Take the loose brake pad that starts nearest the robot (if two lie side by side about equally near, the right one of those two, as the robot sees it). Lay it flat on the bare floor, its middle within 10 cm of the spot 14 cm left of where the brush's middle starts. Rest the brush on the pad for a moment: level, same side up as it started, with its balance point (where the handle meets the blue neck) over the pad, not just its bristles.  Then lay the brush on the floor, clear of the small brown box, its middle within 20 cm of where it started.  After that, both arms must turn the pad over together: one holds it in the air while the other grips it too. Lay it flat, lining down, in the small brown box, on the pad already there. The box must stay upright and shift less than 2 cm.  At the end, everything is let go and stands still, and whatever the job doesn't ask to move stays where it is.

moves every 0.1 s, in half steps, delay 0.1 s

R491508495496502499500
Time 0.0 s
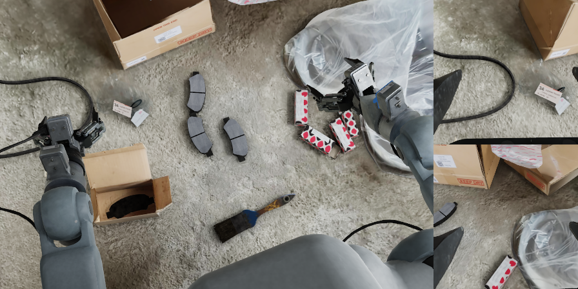C577 R559803361453559566580497559102e628738230 L422804339485558580598499520102e453761191

R483516488494504498500
R461528478489504494488
R451540471484506492488
R458522480491504497491
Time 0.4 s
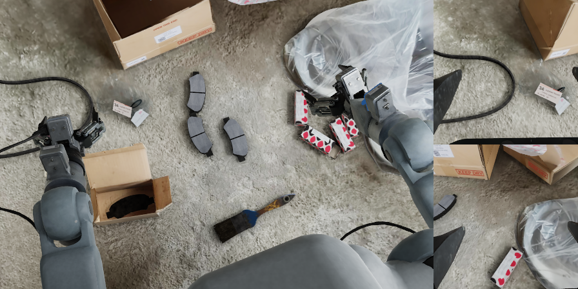C577 R556808358458565564582497557096e625740230 L422804339485558580598499520102e453761191

R460522480491504497486e491512514
R458536475486508491488e487516521
R445538469484506492491
R441538467485506495490
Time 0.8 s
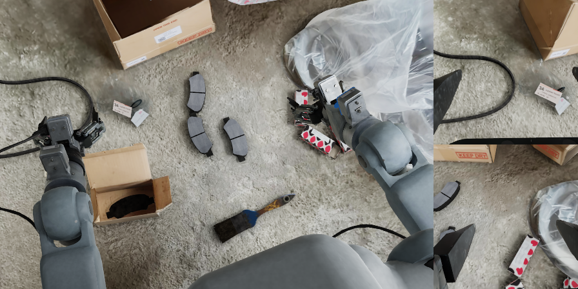C577 R548815353465572560585498553080e622744233 L422804339485558580598499520102e453761191

R445540471485508493492
R447540469484506492494e520498572
R449540470484504492495e529490594
R451542469484506490500
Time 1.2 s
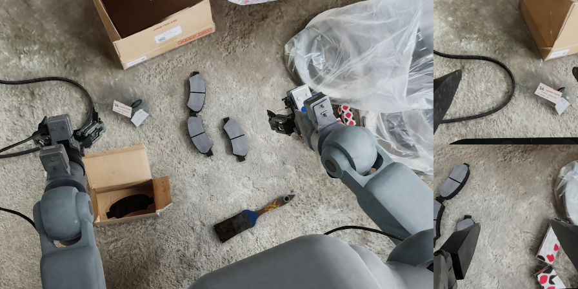C577 R537822347471580553588500547072e619748241 L422804339485558580598499520102e453761191

R450542468484506490500
R450542468484506490500e476514570
R451542471484506490500e469516566
R454540474486504491500
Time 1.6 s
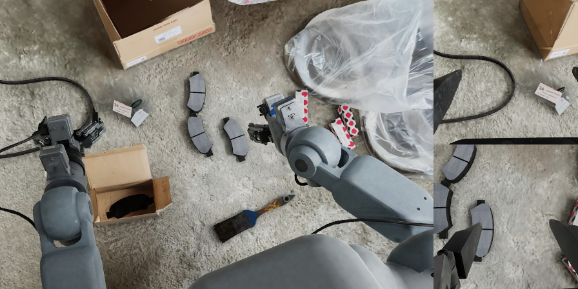C577 R528831340480587544591500542069e617750255 L422804339485558580598499520102e453761191

R469524485493502496500
R477522486493502496500e483506532
R480524485491504495500e483504538
R477520488493502496500
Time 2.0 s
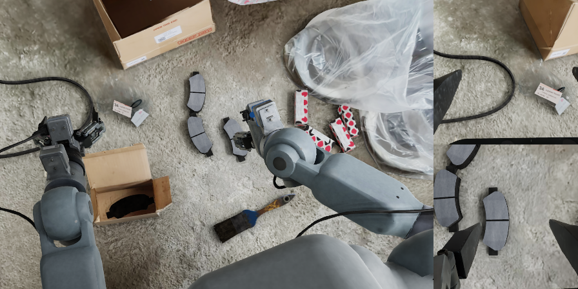C577 R521836336484591538592500539069e611752261 L422804339485558580598499520102e453761191

R480518489495502496500
R485516489495502496500e489498532
R490510492e500490542
R496506499499500497500
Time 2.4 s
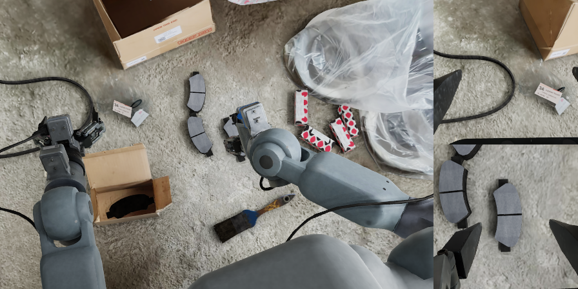C577 R517839334486593535593499538069e607753266 L422804339485558580598499520102e453761191

R494510494497502497500
R490512492495502496500e493494533
R488510492e498488544
R497506503
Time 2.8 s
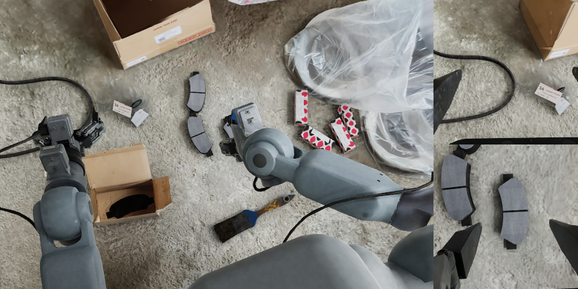C577 R515841333488594532593499536069e606753271 L422804339485558580598499520102e453761191

R501506498
Re502494513
Re502494513
hold
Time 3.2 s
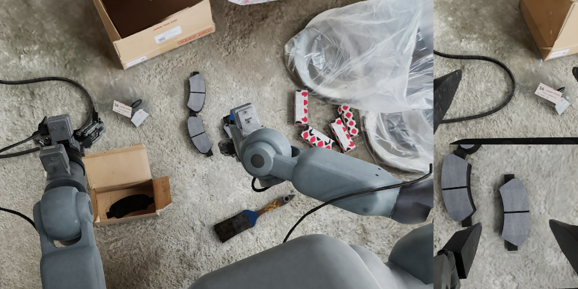C577 R515842333488594532593499537069e606751275 L422804339485558580598499520102e453761191

hold
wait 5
R499510502
R499520504
R496542507e490494530
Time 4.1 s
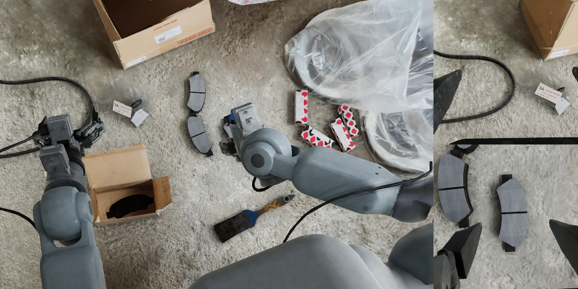C577 R516843333489594533593498537069e606751276 L422804339485558580598499520102e453761191

R494558511e483494538
R501560515
R502558513
R496544505
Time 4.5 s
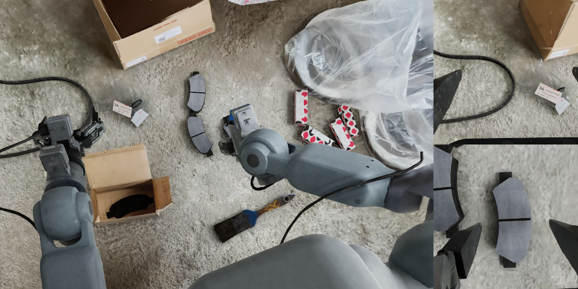C577 R515853336489594533593498537069e604750281 L422804339485558580598499520102e453761191

R499534504e485498518
R497516503498500499460e492494518
R497504501498500499460
R498500499500500500460
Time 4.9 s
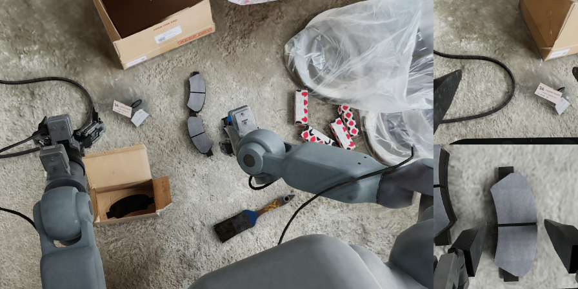C577 R514859336489594532593498537053e601751283 L422804339485558580598499520102e453761191

R498500499500500500460
R498500499500500500460
R500500500500500500460
R501492498
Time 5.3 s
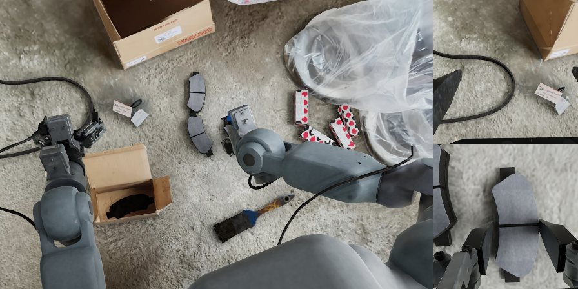C577 R514858336489594532593498537046e601751283 L422804339485558580598499520102e453761191

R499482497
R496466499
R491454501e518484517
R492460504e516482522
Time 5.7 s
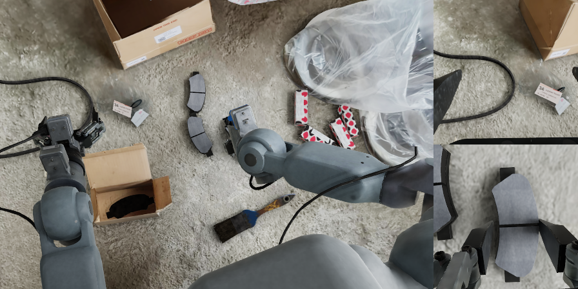C577 R516855335490594531593498536046e602750283 L422804339485558580598499520102e453761191

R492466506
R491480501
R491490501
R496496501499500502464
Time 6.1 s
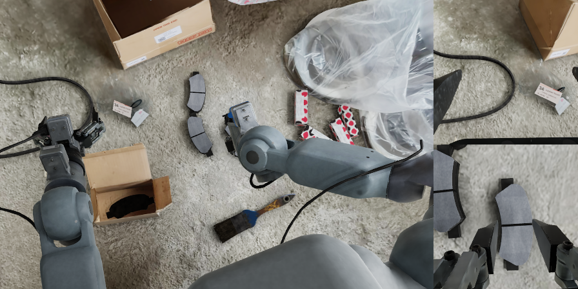C577 R515850336489594532593498536027e604747286 L422804339485558580598499520102e453761191

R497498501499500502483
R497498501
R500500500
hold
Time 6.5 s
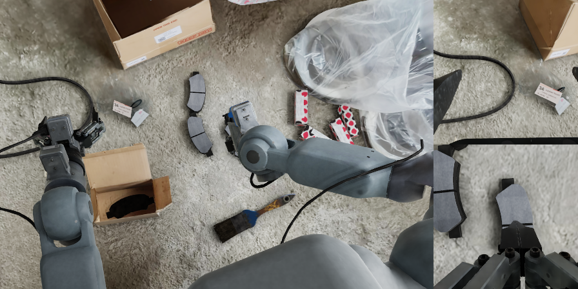C577 R515850336489594532593499536000e605747286 L422804339485558580598499520102e453761191

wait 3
R498498499500500500540
R498498499500500500540
R500500500500500500540
R500500500500500500538
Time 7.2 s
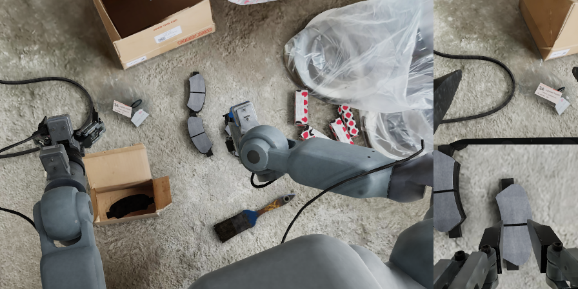C577 R515850336489594532593499536032e605747286 L422804339485558580598499520102e453761191

R500500500500500500525
R500500500500500500514
hold
hold
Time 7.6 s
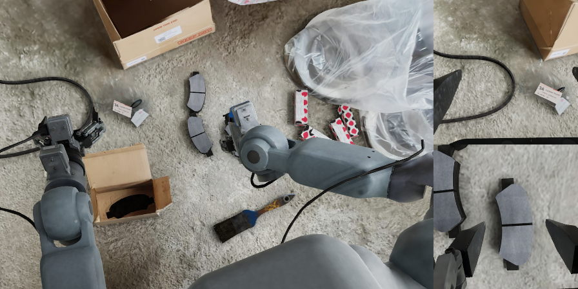C577 R515850336489594532593499536062e605747286 L422804339485558580598499520102e453761191

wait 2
R498510499
R499518497
R499524496
R500524494
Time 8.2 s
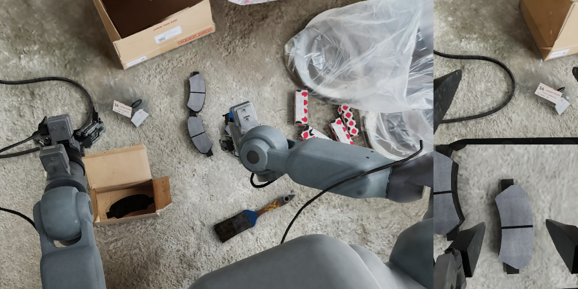C577 R515852336489594532593499536063e604748286 L422804339485558580598499520102e453761191

R500522494e494498513
R499520496e493496515
R501512498
R502512501
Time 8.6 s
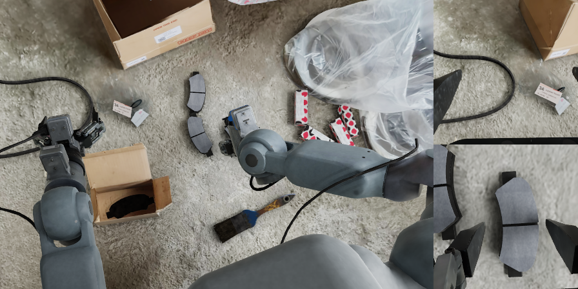C577 R515856335489594532593499536063e603748287 L422804339485558580598499520102e453761191

R498514499
R498514499
R498508499500500500460
R496504499500500500460
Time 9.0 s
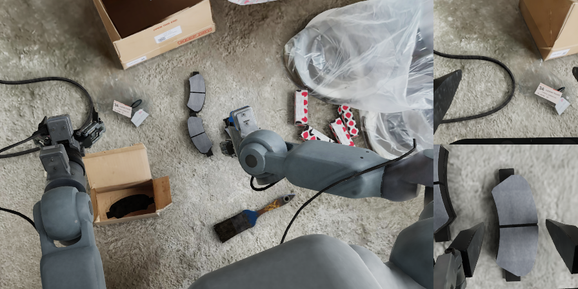C577 R515858335489594532593499536058e602748287 L422804339485558580598499520102e453761191

R496502499500500500460
R496502499500500500460
R496502499500500500460
R496502499500500500460
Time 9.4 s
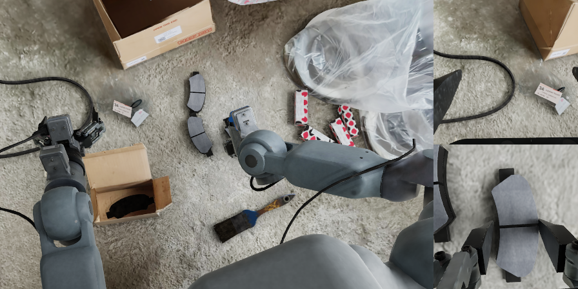C577 R515858335489594532593499536046e602748287 L422804339485558580598499520102e453761191

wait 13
R496492499
R496482499
R496468499
R497458501
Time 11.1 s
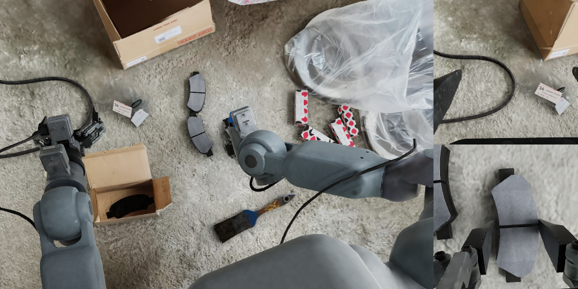C577 R515857335490594531593498536046e603748287 L422804339485558580598499520102e453761191

R495460503
R494468500
R496482501
R497492503e502492511
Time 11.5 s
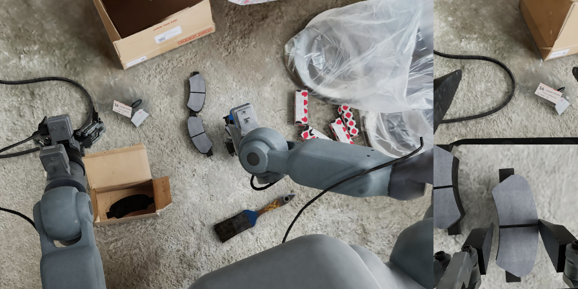C577 R515851335489594532593499536046e605746287 L422804339485558580598499520102e453761191

R497496503e501492511
R497496503
R499496504
R499496502
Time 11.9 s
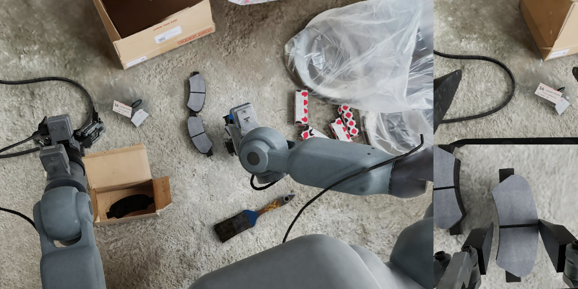C577 R515850335489594532593499536046e605746288 L422804339485558580598499520102e453761191

R499496502
R497496501
R497498501
R497498501
R497498501
R497498503
R497498503
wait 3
R496496488500494500490
R491494476500488500490
R484490452500478500490
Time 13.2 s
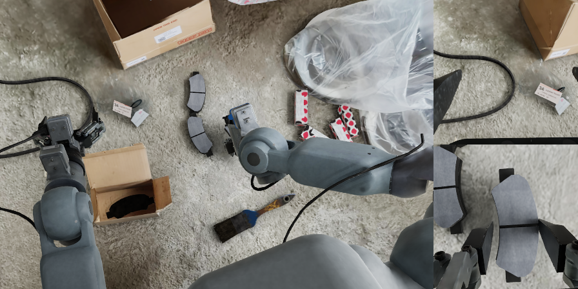C577 R515850334489594532592498538046e606745289 L422804339485558580598499520102e453761191

R480486436500472500490
R485490451499480502490
R483490450499480502490e511484517
R486486442500474500490e510480520
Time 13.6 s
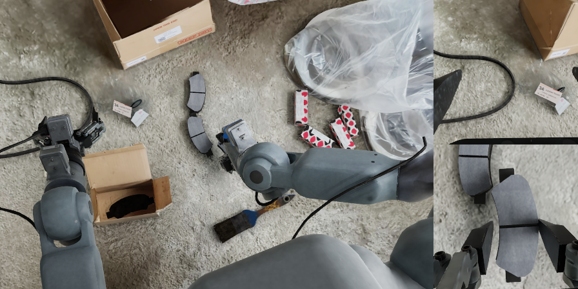C577 R512848324484594530586499552046e608744289 L422804339485558580598499520102e453761191

R482486441500474500490
R478488442499474502490
R477488437500470500490
R481488443500476500490e496486524
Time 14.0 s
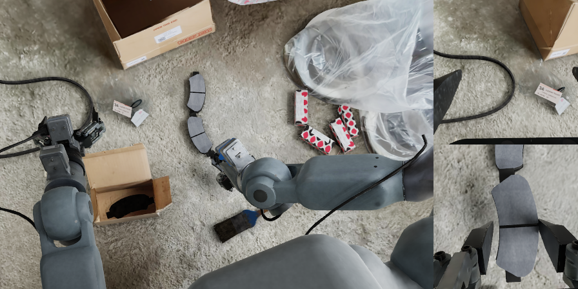C577 R508845313479594526574498567046e609741292 L422804339485558580598499520102e453761191

R473492442499474502490e488488530
R468496445500470500490
R472500451500476500490
R465504448499476502490
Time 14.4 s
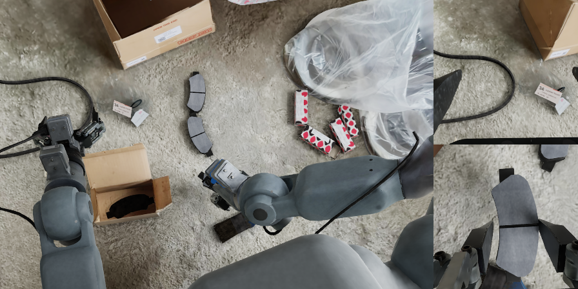C577 R503844302474594522561498579046e606740296 L422804339485558580598499520102e453761191

R459508446500470500490e459496535
R464510452498474499490e457492540
R463512460500474500490
R460516457502472501490
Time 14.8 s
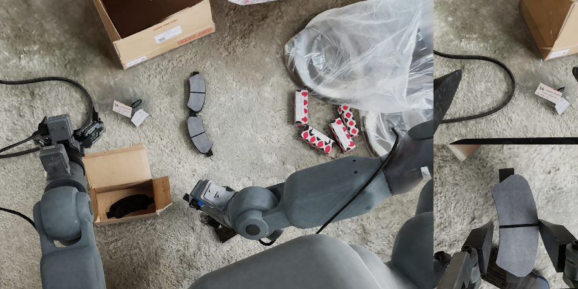C577 R496846292470594516545499589046e599740301 L422804339485558580598499520102e453761191

R460514455500476500490
R462514456500476500490e440494534
R459516454500472500490e429488541
R463514460500474500490
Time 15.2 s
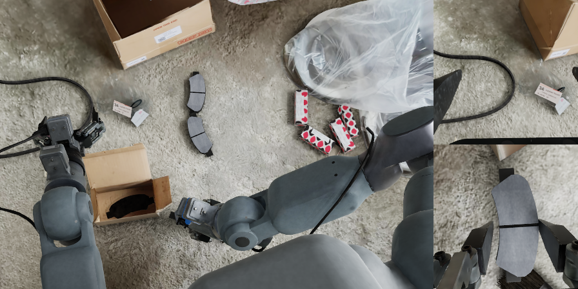C577 R488849283467594511528499596046e590740305 L422804339485558580598499520102e453761191

R477530473501482498490
R483546482501486498490e447500512
R491534489500490500490e456492519
R500524500
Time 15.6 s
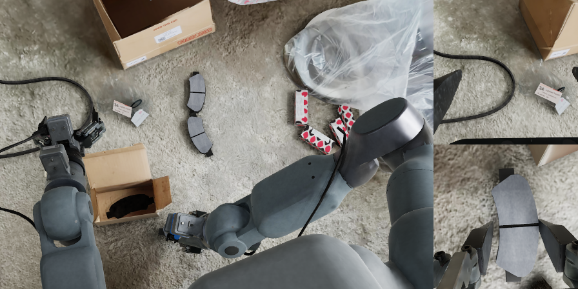C577 R482854277466594506516499599046e580740308 L422804339485558580598499520102e453761191

R503526505
R501518498500500500515
R501508496501500498515e489498502
R499500496500500500513e490496505
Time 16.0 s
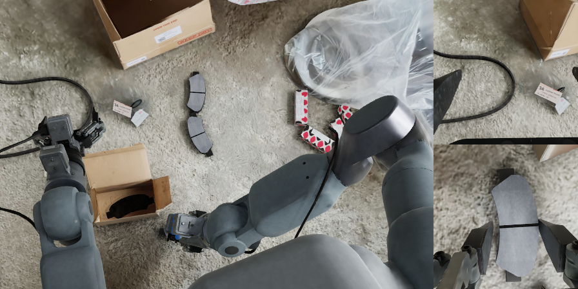C577 R482858278466594506515499599050e577740309 L422804339485558580598499520102e453761191

R501500498500500500505
R505502497
R505504497
R505504497
R505494497
R505486497
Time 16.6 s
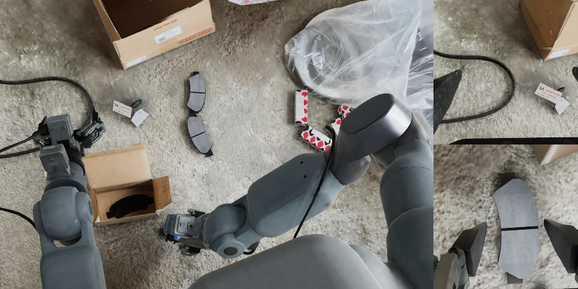C577 R482858278466594507515498599059e576739310 L422804339485558580598499520102e453761191

R505472497
R504462499e500476523
R503464499e493472527
R503474499
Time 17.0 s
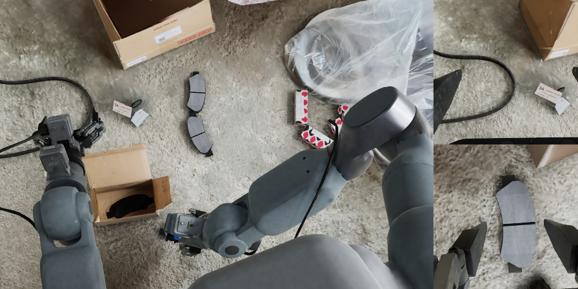C577 R482852278466594507516499599059e576737312 L422804339485558580598499520102e453761191

R504488495
R505498497
R506502500
R506504500
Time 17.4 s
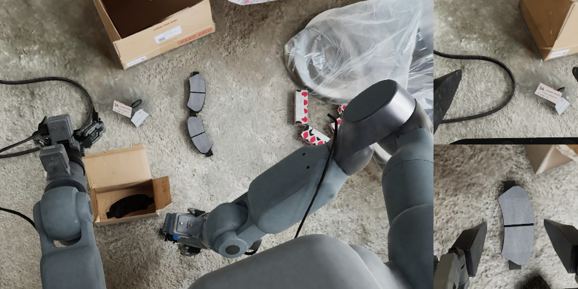C577 R482849277466594507515499599059e576734314 L422804339485558580598499520102e453761191

R506504500
R507504498
R507504498
R507504498
R504504499
R504504499
R504502499
R505502497
R505502497
R504502499
R504502499
R503502499
R503502497
R503502497
R503502499
R503502499
R515500501500494500500
R526498505500490500500
R551496513501484498490
R566492518501478498490e524440540
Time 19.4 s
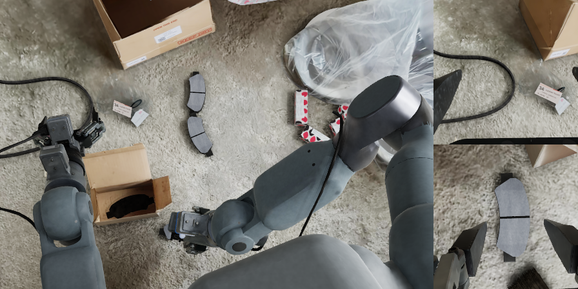C577 R486849278465594505510498599058e578732316 L422804339485558580598499520102e453761191

R549494512499484497493e507450534
R546492514501484498489
R557490513500478500491
R568494517501478498493
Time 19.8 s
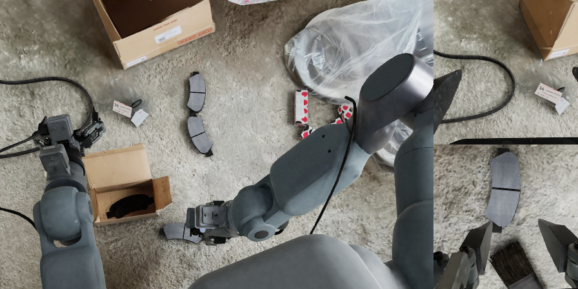C577 R496847281465594500496498600046e582722322 L422804339485558580598499520102e453761191

R566492518498478499493
R568488517498476499494
R569492521501478498500
R566490516501478498500
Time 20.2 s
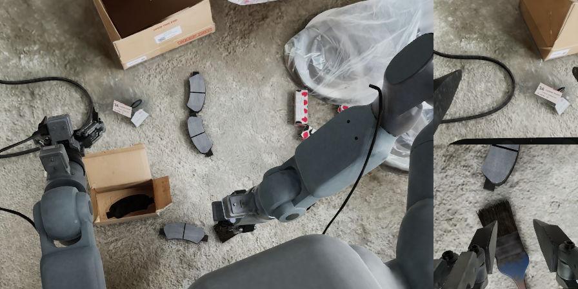C577 R509845285466594494480498598038e589711326 L422804339485558580598499520102e453761191

R566490516501478498500
R563492519501480498500
R539496511498488499500
R533496509498490499500
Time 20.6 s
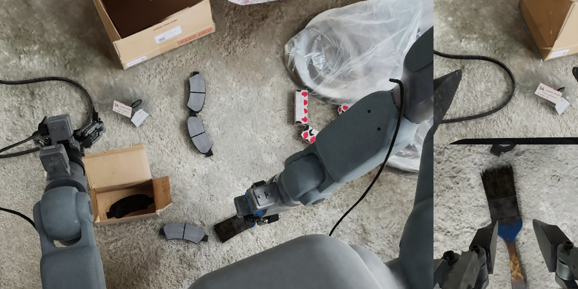C577 R520843288467594490465498594037e593703328 L422804339485558580598499520102e453761191

R533496509500488500500
R536498512501490498500
R529498508501492498500
R523498506500494500500
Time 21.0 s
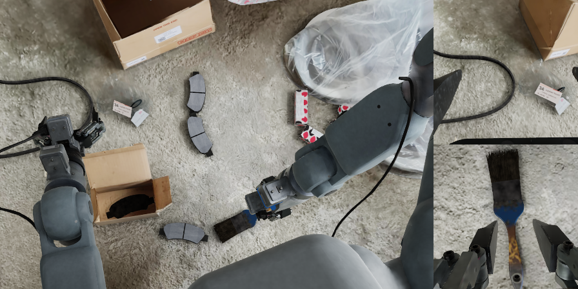C577 R526842290468594487458499591037e595699329 L422804339485558580598499520102e453761191

R516498501e516496497
R516500501501496498500
R514498503501494498500
R514498503
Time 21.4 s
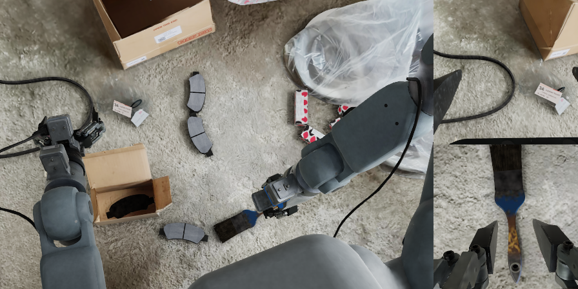C577 R529842291469594486455498589037e597697329 L422804339485558580598499520102e453761191

R518498504500496500500
R515500501
R508500501
R503500499
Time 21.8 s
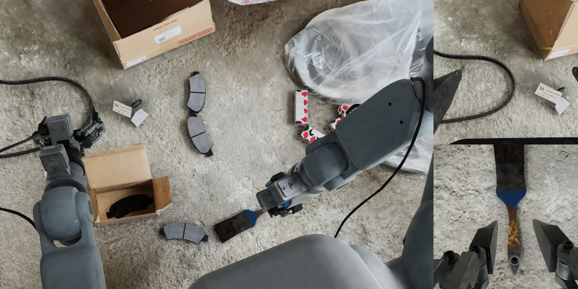C577 R532842292469594486453498588037e598696329 L422804339485558580598499520102e453761191

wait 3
R501512498
R497522497
R492544497
R487558500
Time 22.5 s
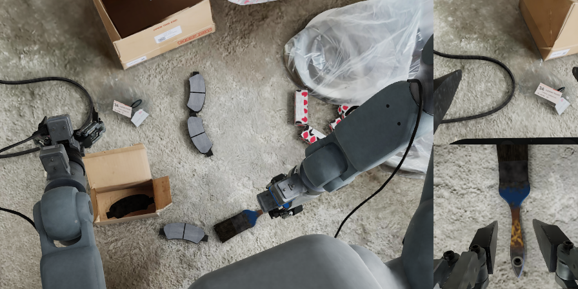C577 R532845291470594485453499588037e596698329 L422804339485558580598499520102e453761191

R489560501
R489556501
R491544501e491540489
R493534502e498532489
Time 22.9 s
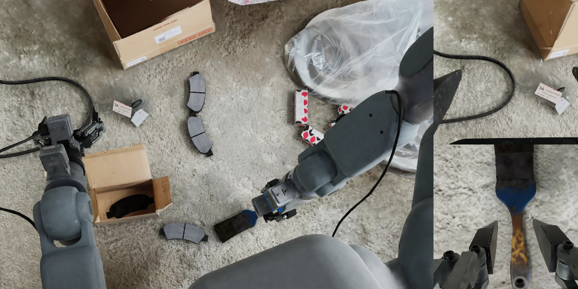C577 R530855290470594485453499588037e592706328 L422804339485558580598499520102e453761191

R495518503500502500463
R495506503500500500463
R495500503500500500474
R496500501500500500484
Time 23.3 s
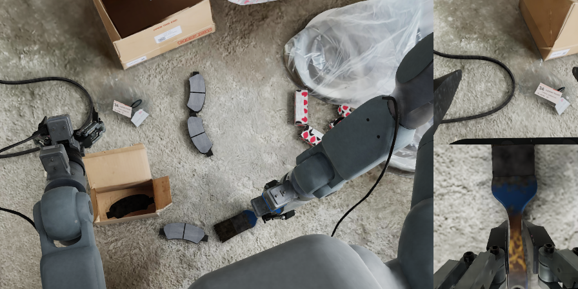C577 R530859290470594485453499588016e592710326 L422804339485558580598499520102e453761191

R496500501500500500484
R496500501500500500484
R496490501
R496482501
R497468501
R502460501
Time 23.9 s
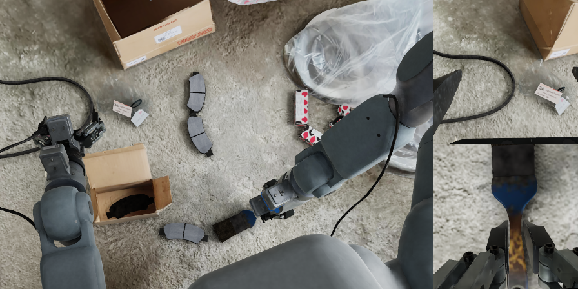C577 R529856290470594485453499588016e592708327 L422804339485558580598499520102e453761191

R503464499
R503472497
R503486497
R503496499
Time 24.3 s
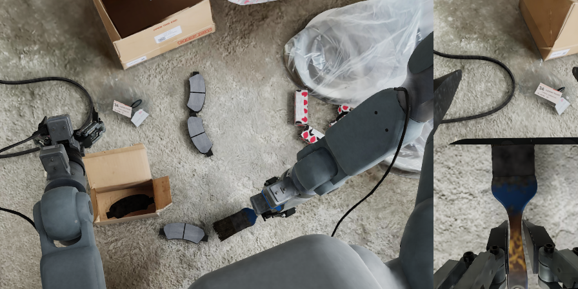C577 R529850291470594485453499588016e594704328 L422804339485558580598499520102e453761191

hold
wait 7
R488498498
R473498497
R445496494
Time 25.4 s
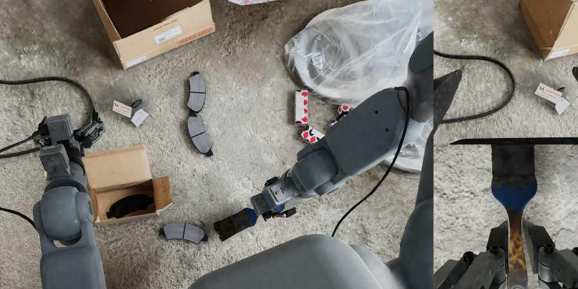C577 R529850290470594485453499588016e594704328 L422804339485558580598499520102e453761191

R426496494
R442496495
R442496497
R436498495500498500490
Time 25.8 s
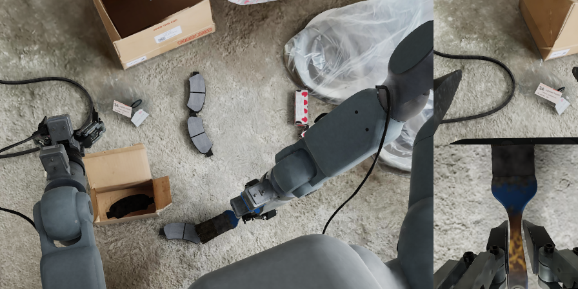C577 R518849289470594485453499588016e587706329 L422804339485558580598499520102e453761191

R420494494e465524499
R425498491e466528495
R424502487
R435500486
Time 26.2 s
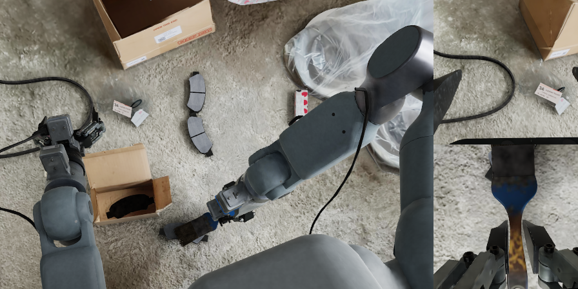C577 R504849287471594485452499588016e580711328 L422804339485558580598499520102e453761191

R440506484
R440512478
R437514474
R444516479
